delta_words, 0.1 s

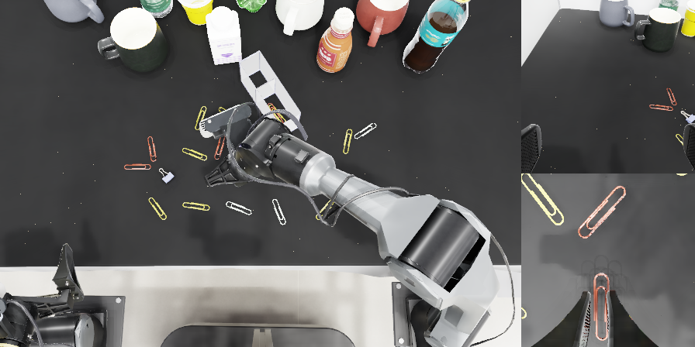R -40 854 217, -23 97 10, 86 16 48, 9. L -321 691 45, -9 51 86, 99 -3 12, 99. Camera 893, 0 97 24, 100 0 0

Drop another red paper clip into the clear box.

R right 4 up 22 away 13 ccw 1 close 5 L right 0
